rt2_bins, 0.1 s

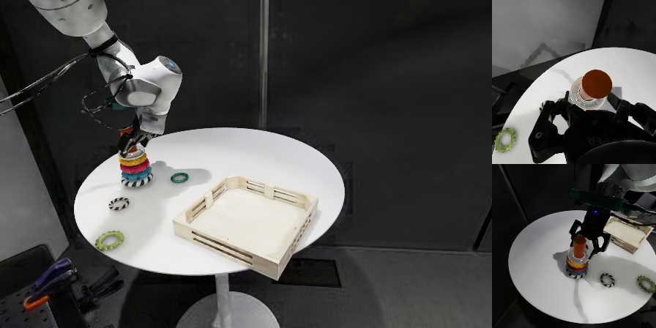R 505 392 118, -23 52 -82, 93 37 -3, 88. Camera 184 -484 528, 61 64 -48, 72 -69 -1

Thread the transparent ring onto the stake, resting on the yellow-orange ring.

0 128 127 130 128 128 127 0
